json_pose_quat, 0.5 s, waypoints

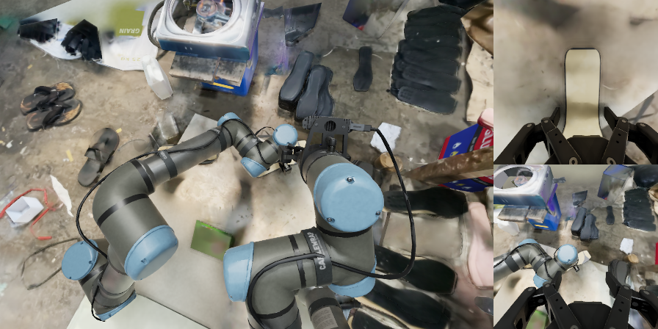R 372 -365 420, 50 0 -87, -1 -100 0, 88. L 441 -317 5, -1 2 -100, 85 52 0, 88. Camera 189 -261 980, 22 8 -97, 11 -99 -5
{"right": {"position": [0.372, -0.365, 0.420], "rotation": [0.001, 0.966, -0.004, 0.258], "gripper": 0.088}, "left": {"position": [0.441, -0.317, 0.005], "rotation": [0.008, -0.490, -0.872, -0.006], "gripper": 0.088}}

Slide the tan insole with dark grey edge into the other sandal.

{"left": {"rotation": [0.008, -0.492, -0.870, -0.006], "gripper": 0.034}}
